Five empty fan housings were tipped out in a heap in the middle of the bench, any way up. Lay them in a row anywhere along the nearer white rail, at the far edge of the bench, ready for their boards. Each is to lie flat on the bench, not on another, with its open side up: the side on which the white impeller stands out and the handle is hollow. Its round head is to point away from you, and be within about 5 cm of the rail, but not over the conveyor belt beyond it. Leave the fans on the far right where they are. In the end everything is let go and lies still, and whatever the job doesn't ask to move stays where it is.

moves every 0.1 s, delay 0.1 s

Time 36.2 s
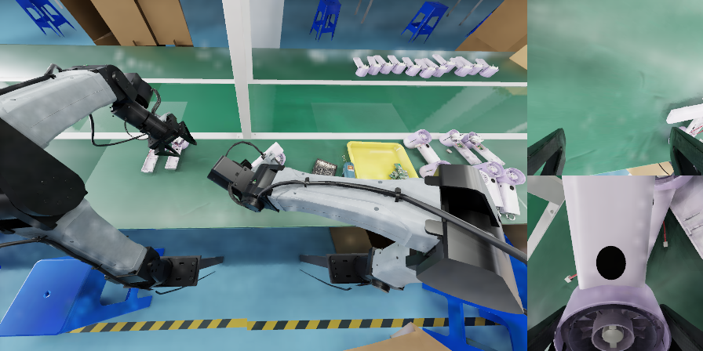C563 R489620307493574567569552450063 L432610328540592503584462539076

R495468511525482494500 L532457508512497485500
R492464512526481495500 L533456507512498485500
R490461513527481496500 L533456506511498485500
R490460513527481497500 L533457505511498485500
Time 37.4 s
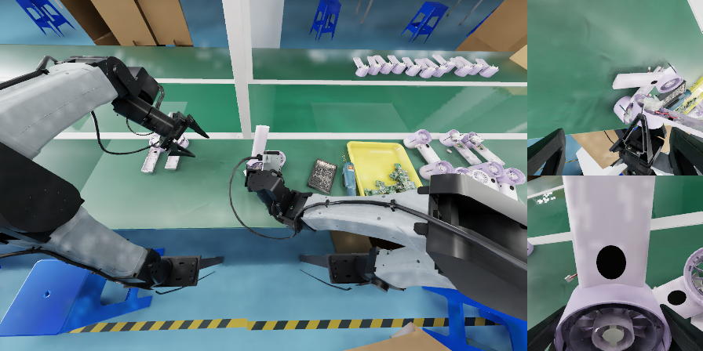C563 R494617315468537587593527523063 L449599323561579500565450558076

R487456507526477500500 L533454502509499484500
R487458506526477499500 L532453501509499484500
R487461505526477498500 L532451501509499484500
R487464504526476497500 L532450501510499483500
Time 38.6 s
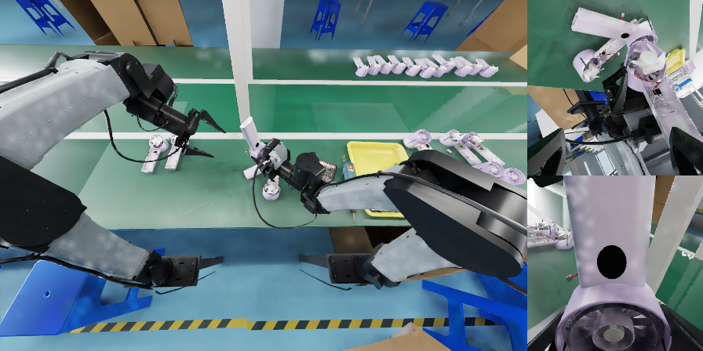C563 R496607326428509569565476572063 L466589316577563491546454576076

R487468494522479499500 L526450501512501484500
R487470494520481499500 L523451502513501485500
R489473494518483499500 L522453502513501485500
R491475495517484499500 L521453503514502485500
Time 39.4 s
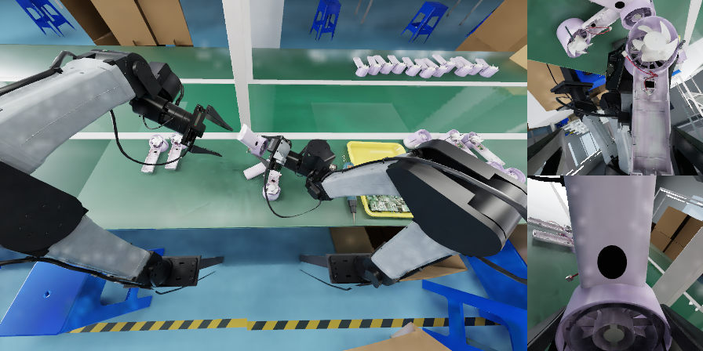C563 R495602327413502549541450576063 L473584314583555488539459583076

R493485495508491501500 L515458503516503487500
R493487494505493502500 L513460503517503488500
R493487495504494502500 L512460503518503489500
R494486496504495503500 L512461503518503489500
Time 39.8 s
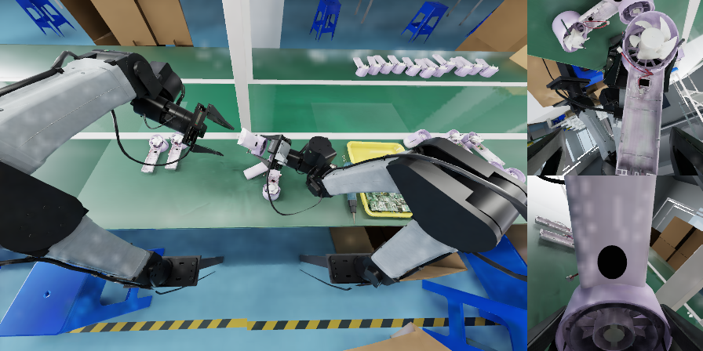C563 R495601327410502544536445575063 L474583314584553488537460584076

R494486497503496503500 L512461503518503489500
R496487498503497503500 L511464503516503490500
R497490498502498502500 L508473504513502492500
R498493498 L504487504507501495500
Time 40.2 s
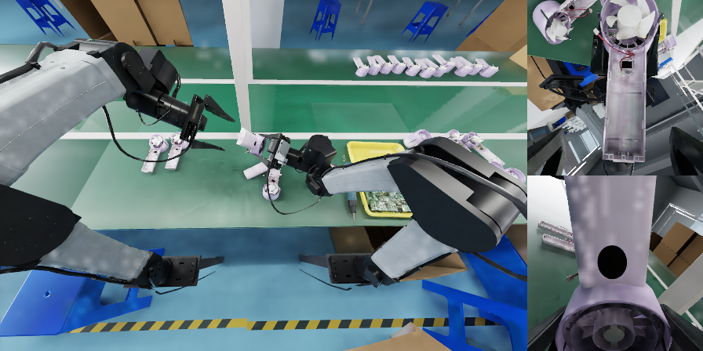C563 R494600326409500542534444575063 L476576314587549492536449578076

R499494499 L502498503503501498500
R499494499 L501503502
R499495499 L500504502
R500496500 L500504501
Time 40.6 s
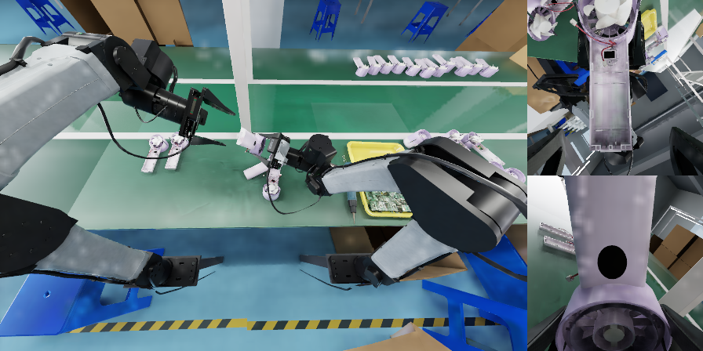C563 R494599326409499541534444575063 L477573314589546494534444575076

R501496500 L499504501
R501497500 L500504501
R500497500 L500504501
R500497500 L500504501
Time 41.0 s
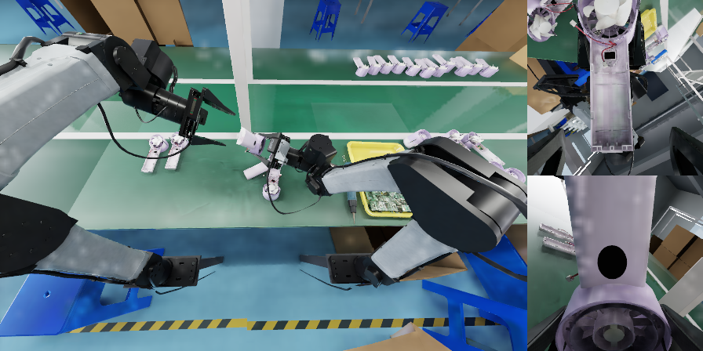C563 R494599326409499541534444575063 L477573314589546494535443575076

R501497500 L500504501
R501497501 L500503501
R501498501 L500503501
hold
hold
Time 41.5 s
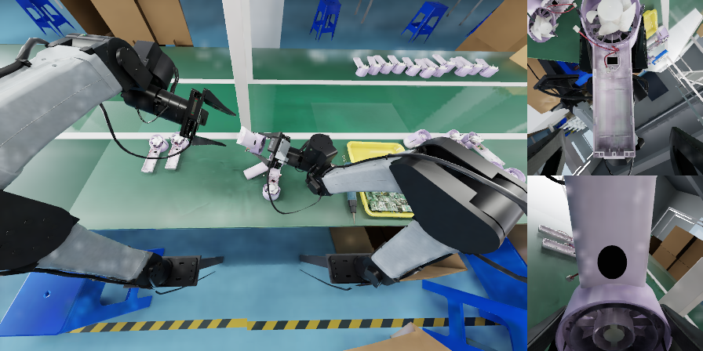C563 R494598326409498541535444575063 L477573315589546493535444575076

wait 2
L500501500
L501502500
L505505499499499500500
L508507499
L512511498498499499500
L514510497
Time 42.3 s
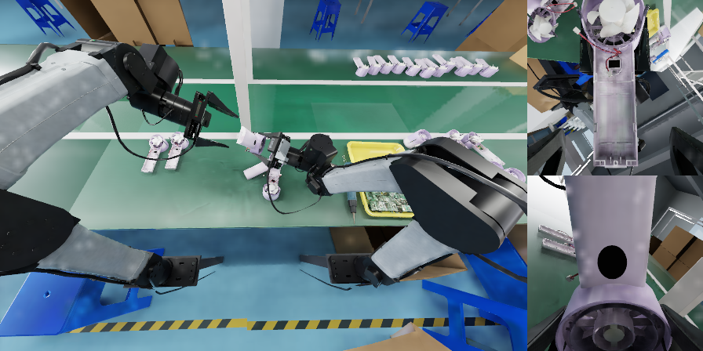C563 R494598326409498541535444575063 L479576314589546492535445576076

L516509497
L516506498501497499500
L514503498502497499500
L512501499503497499500
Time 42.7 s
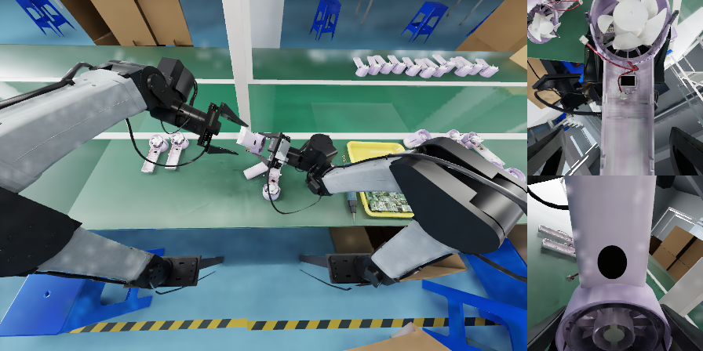C563 R494598326409498541535444575063 L485582313589545490535448578076

L511501500503497499500
L511502500503497499500
L509501500503497499500
L508499500503498500500
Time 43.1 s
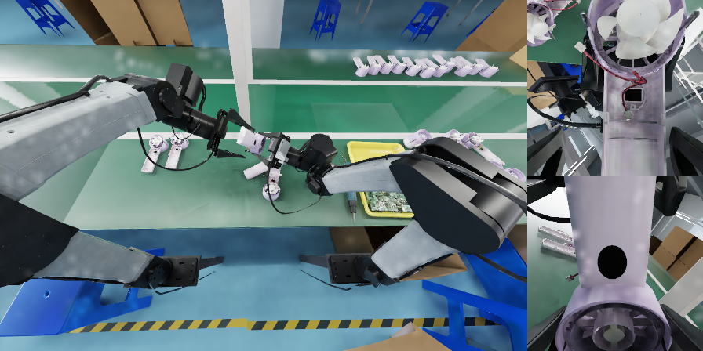C563 R494598326409498541535444575063 L489585313589545490535448578076

L505495501503498500500
L502494500503498500500
L500494500503498500500
L498495500502498500500
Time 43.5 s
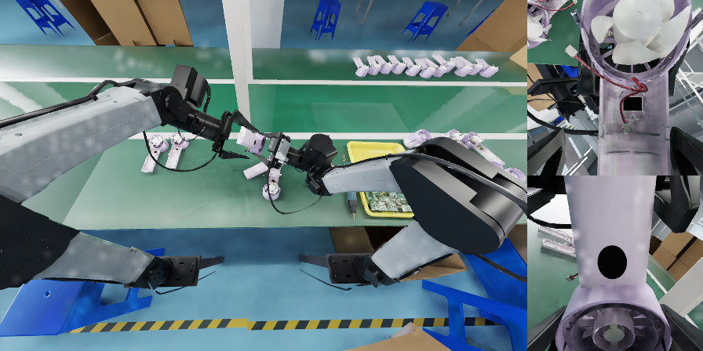C563 R494598326409498541535444575063 L491585313589545491534447578076

L498495499
L498495498
L498495498502499500495
L499496498502499499495
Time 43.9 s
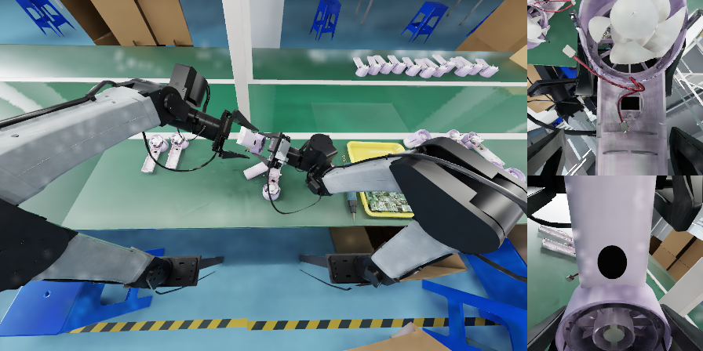C563 R494598326409498541535444575063 L491585313589545492534447578075

L499498500501499499491
L500501500500500500491
L500501501500500500491
L500501501500500500491
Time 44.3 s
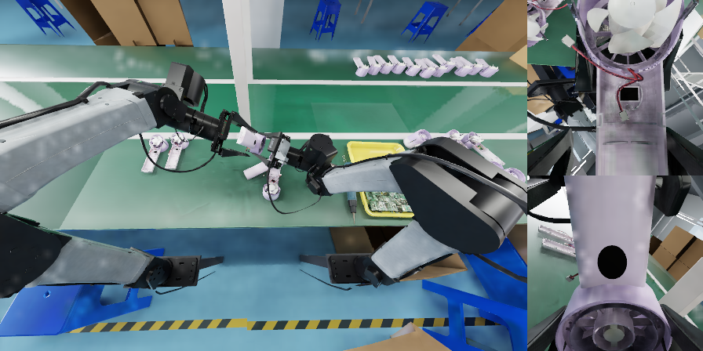C563 R494598326409498541535444575063 L491584312589545493533445577063

L500501501500500500491
L500501501500500500491
L500501500499500500491
L500501499499500501491
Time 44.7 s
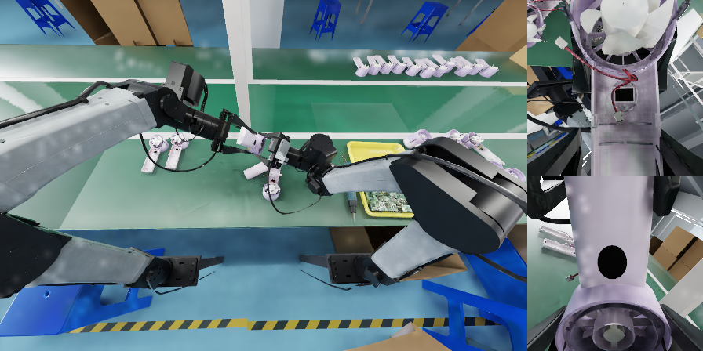C563 R493598326408499540534444575063 L491583313590544494533444576050

L499502499498500501491
L499502498498500501491
R501499502 L499502498498500501491
R501499502 L499502498498500501491
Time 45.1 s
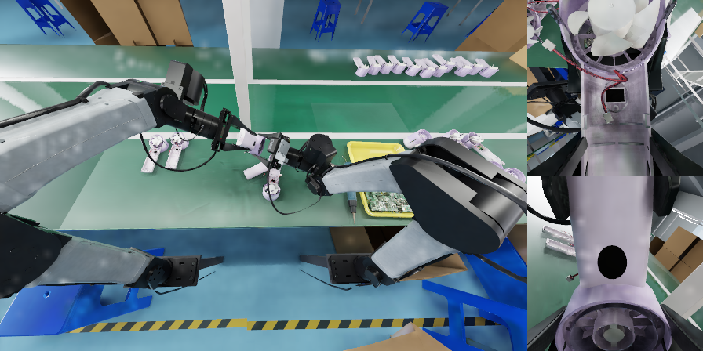C563 R493598325408499539533444576063 L491583313590544495532443576041

R501499501 L499502498498500501495
L499502498498500501495
R501499502501501501528 L499502499498500501495
R501499502501501501528 L499502499498500501506
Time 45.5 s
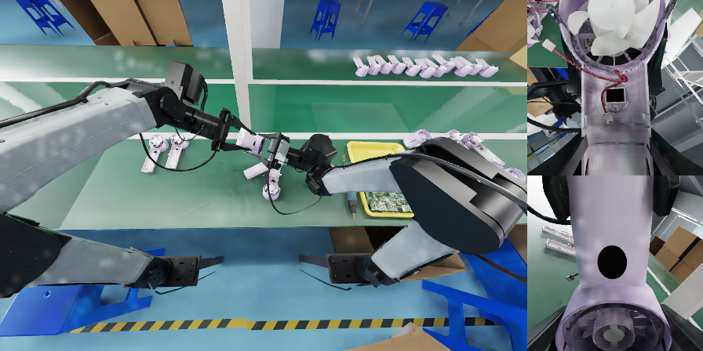C563 R493598325408499540533444576069 L491583313589544494533444576040

R508500498500501500516 L496494502
R514502494 L492484508
R526504488499499497500 L485482511505502502500
R536506483499498494500 L477483514508503505500
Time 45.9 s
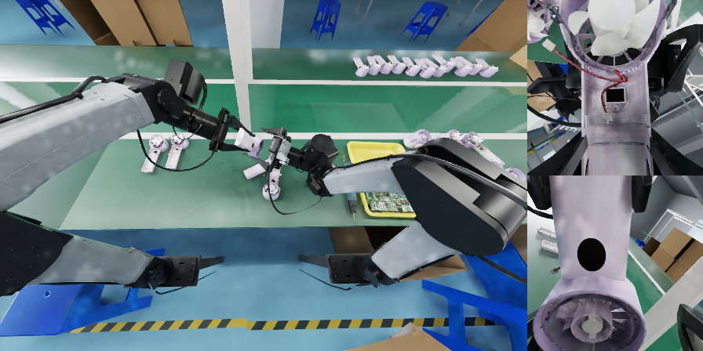C563 R495597326409497542536443574091 L489582312588546492534448578041

R529507482499495486500 L472498514513505511500
R516511480498491479500 L470514512515507516500
R503518481495489474500 L467527510517509519500
R498527483492488470500 L465533512518510520500
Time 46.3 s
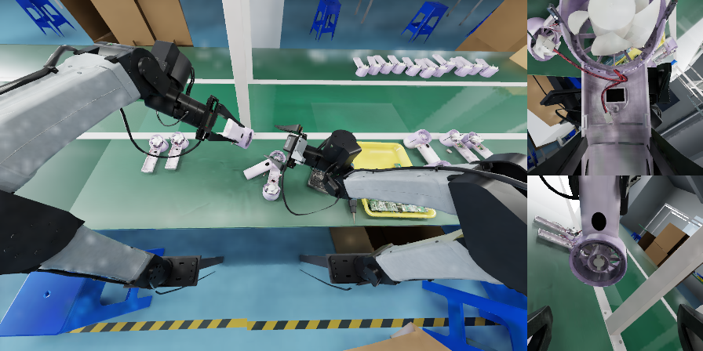C563 R505592324410503544532437571091 L482580316583556495543444571041

R498533485490489468500 L463534515520510521500
R499536482489489468500 L463532518522510521500
R501536480489489467500 L463531520523510521500
R501535478489489468500 L462532521522510522500
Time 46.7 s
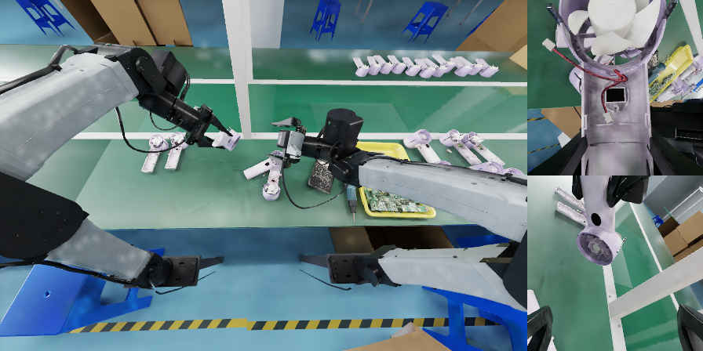C563 R504592325412527539512432573091 L471589319569572498560444558041

R501532477490489468500 L461535521522510522500
R503531476490489468500 L461533522523510522500
R504532476490490468500 L460532524524510522500
R505535477489490467500 L460526526526510522500
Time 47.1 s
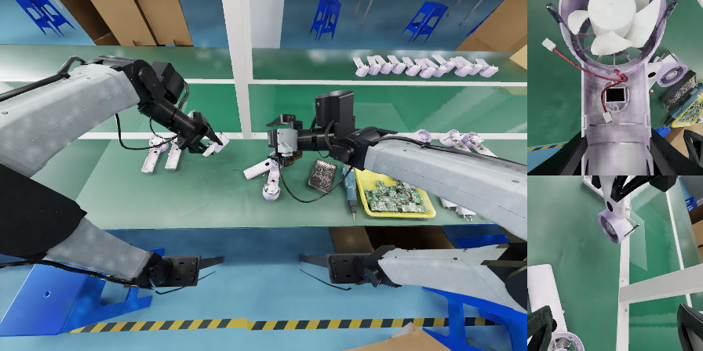C563 R502592324420549535490433573091 L460600321552585501576453544041

R506537477488491467500 L460521529528510522500
R507536477487491467500 L460518530529510522500
R509533476488491467500 L460517532530510522500
R510531476488491467500 L460517533530510522500
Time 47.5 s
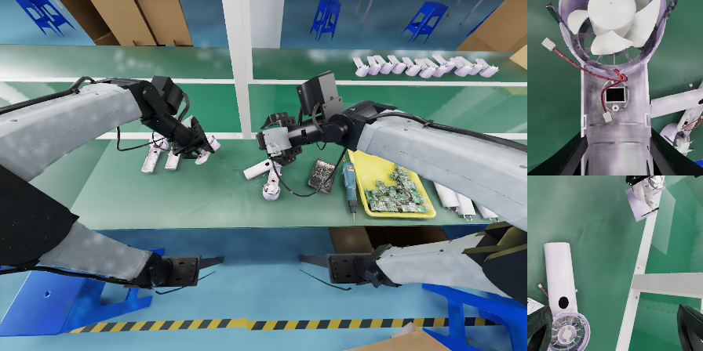C563 R501595323435570530470440574091 L450611323534593511589464529041

R511530475488491467500 L460517535530509522500
R511529475488491467500 L460515537530509522500
R513528475488491467500 L461512538531509522500
R514527475488492467500 L462510539531509522500
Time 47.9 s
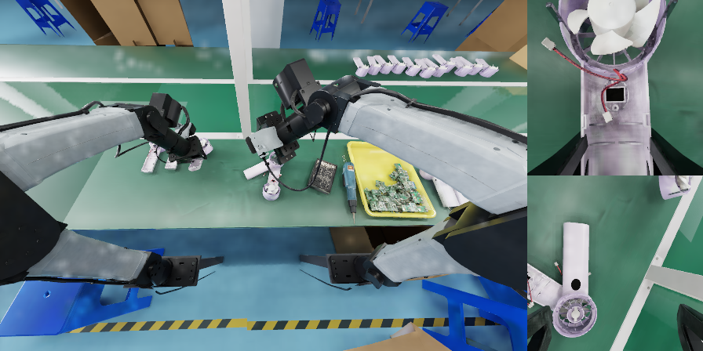C563 R500596322455585526452452573091 L439622325518596524597479514041

R515525476488493474500 L473499536527507516500
R516524475488493474500 L479498535525506514500
R516523476488493474500 L484497534524505512500
R512520478489493477500 L486499528521504510500
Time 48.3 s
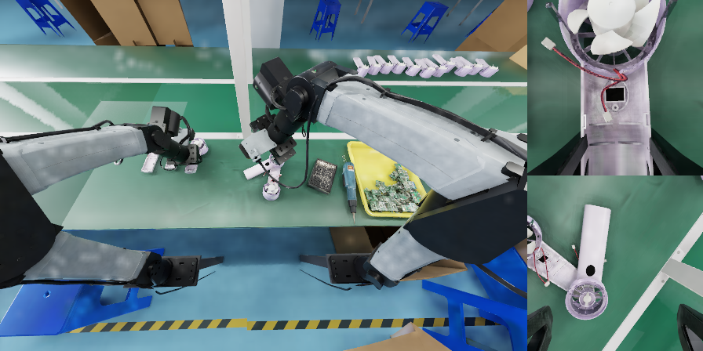C563 R501598321474594524440465572091 L432629329506593536600492503041

R512521477488494480500 L490499525518502507500
R514520477488495483500 L493498525516500504500
R513518479488495485500 L494499522513499503500
R511517480489495487500 L495501520511499502500
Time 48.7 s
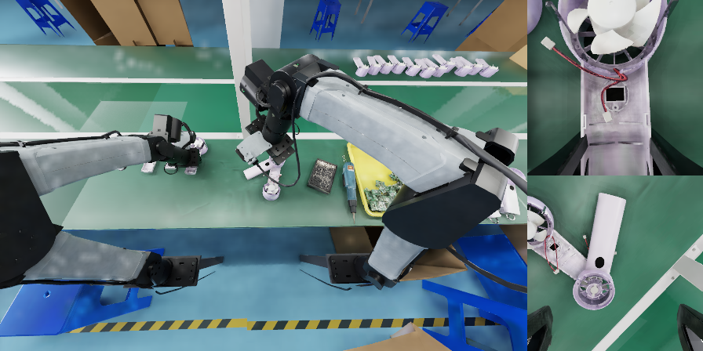C563 R501599320486596522435474571091 L430632331502590543600498499041

R509517480489495488500 L496503517510499502500
R508517480489495490500 L496504515509499501500
R507517481489495491500 L496504514508499501500
R507517481489496492500 L496505513507499501500
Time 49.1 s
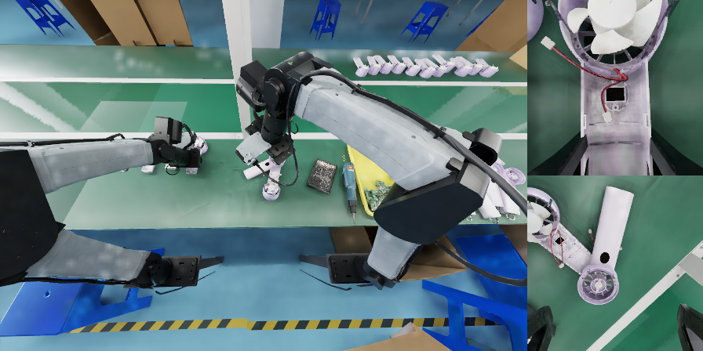C563 R502599320491597522433478571091 L430634332502589546600499500041

R506516481489496493500 L496506512507499501500
R505514483490496494500 L496505511506499501500
R504509486492497496500 L497504510505500501500
R502503491495498499500 L497503509505500501500
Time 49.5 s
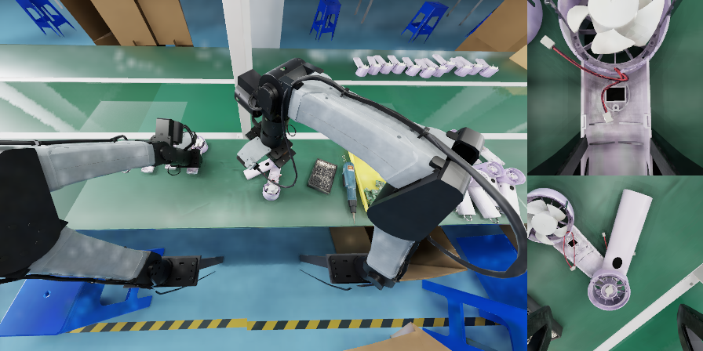C563 R503603317496599516430486570091 L430635333501588548600499500041

R501500494 L497502509505499501500
R500499497 L497502509505499501500
L497502508505499501500
L497501508505499500500
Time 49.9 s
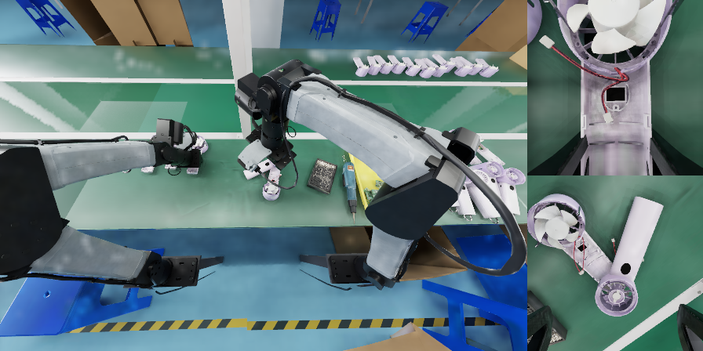C563 R503604315496599512429489570091 L430635334501587549600499500040

L497500507504499500500
L498499506503500500500
L498499505
L498498504
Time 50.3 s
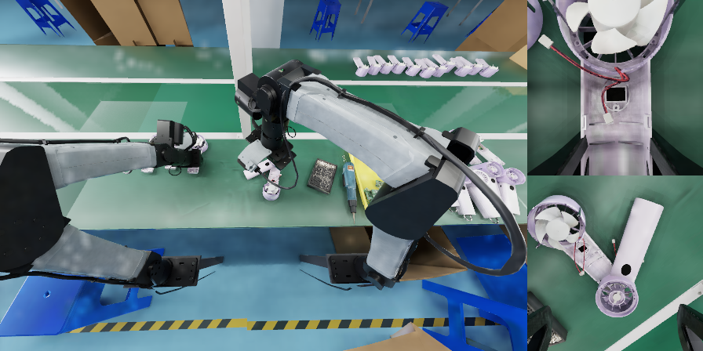C563 R503604315497599511429489570091 L429636335501586550600499500041

R500498501 L499498502
R500497501 L500498501
R499497501 L500498501
R500497501 L500498501
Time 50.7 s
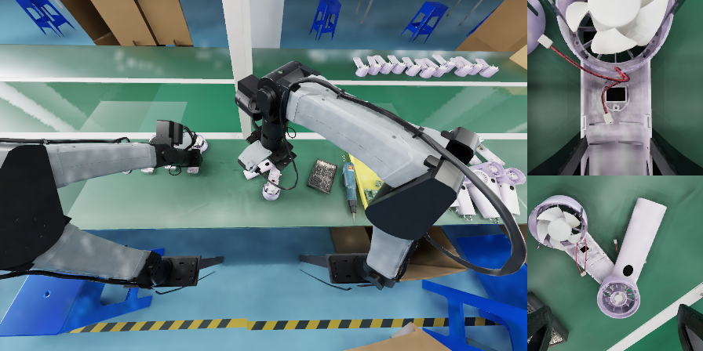C563 R503604315497599511429490570091 L429636335501586551600499500040

R500497501
R500497501
R500498501 L501498501
L501498501
hold
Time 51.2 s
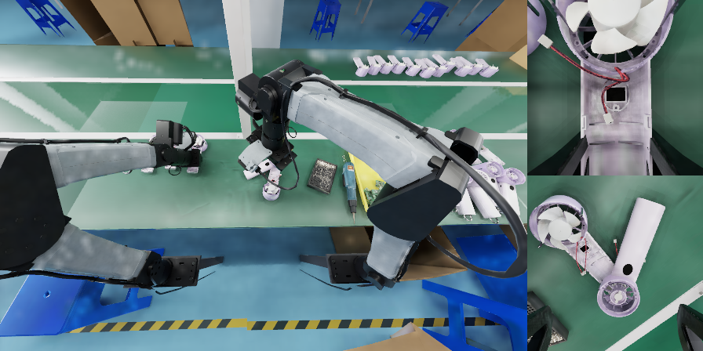C563 R504604315496599512429489570091 L429636335501586551600499500040

L501498501
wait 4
R504503506 L501499500501500500520
R507507510501500501500 L501499500501500500520
R514516518501499501500 L501499500501500500512
R521523526501498501500 L500499500
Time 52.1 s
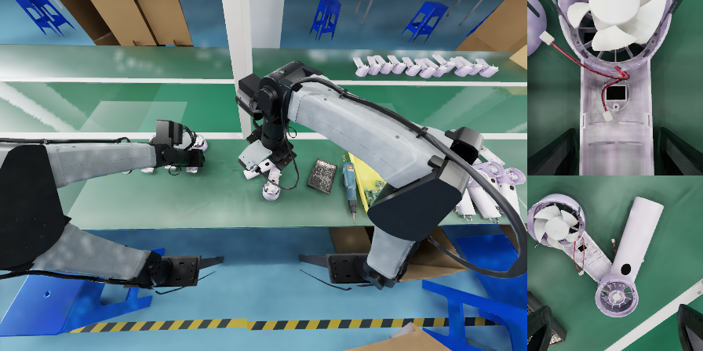C563 R504605316496599512429489570091 L429636335501586551600499500059

R521524529502498502500
R516528529503496503500 L500494498
R511531526503495504500 L500490497
R506528522503495504500 L500488496
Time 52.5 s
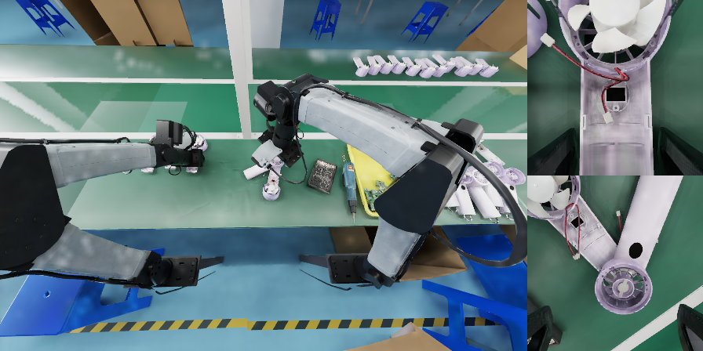C563 R512614323497599512429489570091 L429636335501586552600499500059

R501530518503496504500 L500475491
R497534515502497503500 L500465487
R496529510501498502500 L499469489
R496531509 L500471491498499499500
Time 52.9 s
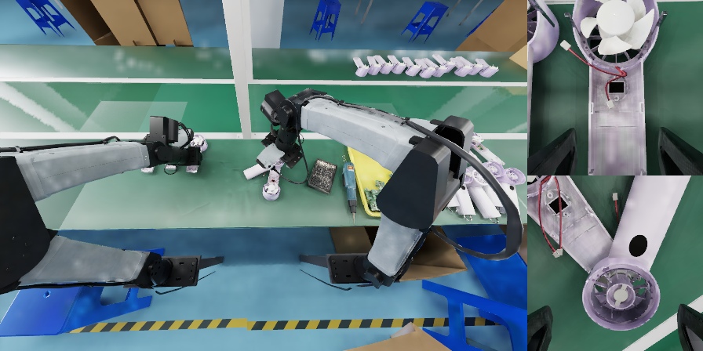C563 R514621328494599515428485568091 L429629333501585553600499500059

R497536508 L502477490496499497500
R499536505497499499500 L506482488494499492500
R501533504496499499500 L511482488493499488500
R501524503497500499500 L516483489493500484517
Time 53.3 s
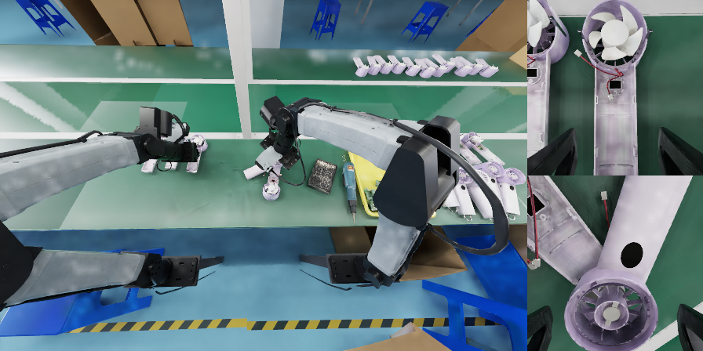C563 R512626330492598517428482567091 L430622332503586552600497500059

R502519501497500499500 L518484488493499482517
R503518500497500499500 L519483487492499481508
R503518498496500498500 L521482486492499481500
R504518498496500498495 L522480487493499480500
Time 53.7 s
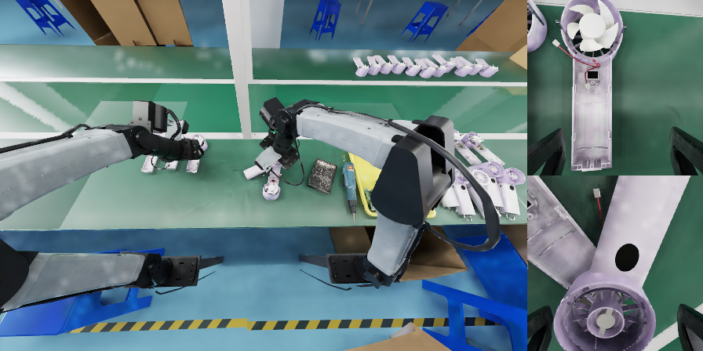C563 R512627331491598518428481566091 L434618329515587547599483501076

R504517498496500498495 L522480486493499480500
R504516498496500498491 L521480486493499480500
R503511498497500499491 L522479487493499480500
R501504499498500500491 L522478488493499479500
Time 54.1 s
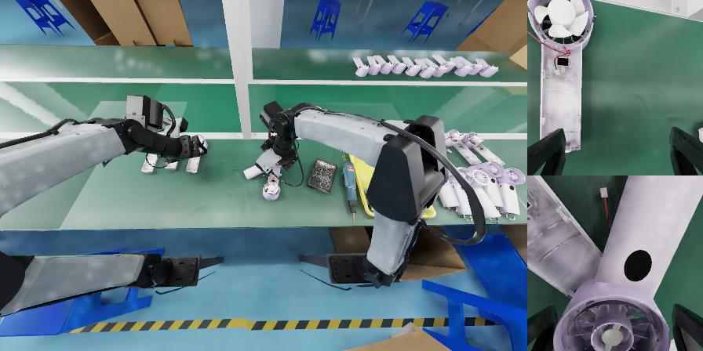C563 R513631330493599515428484567081 L439614327529586542594467503076

R499498499500499500491 L522478488493499479500
R498485500500499500491 L522477488493499479500
R498474500500499500491 L522476487493499479500
R495461501503498505491 L522475487493499479500
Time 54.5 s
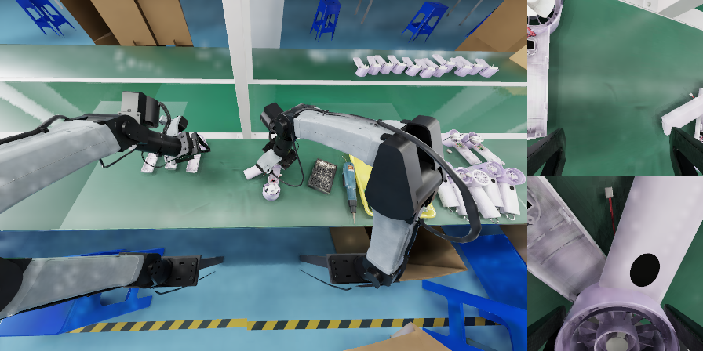C563 R513630330493599514427485567066 L445610324545582537586450507076

R494455500504496510491 L522475487493499479500
R492457498507493516491 L522475488493499479500
R490455500510491522495 L522475488493500479500
R486458502512490525495 L522474488493500479500
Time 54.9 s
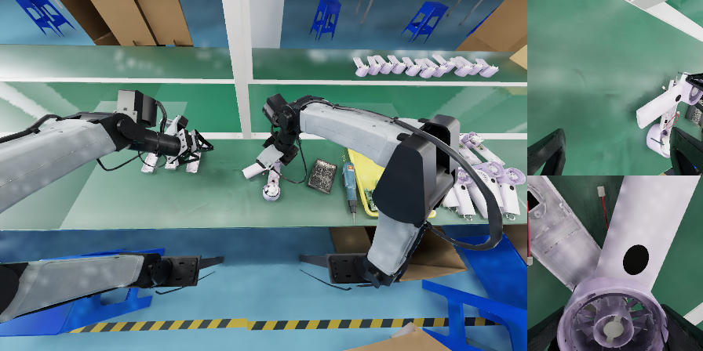C563 R512624330485598515426479564064 L450606321556576533578438511076

R479460507514489528495 L522474488493500479500
R475462509516488529506 L522473488494500479500
R473461509516488530500 L522474487493500479500
R473457510517488531500 L522475487493500479500
